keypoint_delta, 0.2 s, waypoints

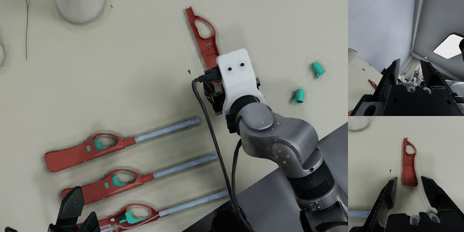R 79 807 256, -26 64 72, 94 1 34, 47. L -110 605 28, 30 -64 70, 49 -53 -69, 43. Camera 827, 0 97 22, 100 0 0

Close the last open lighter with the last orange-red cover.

R501511501498502498506501501 L500500500502498497498502503
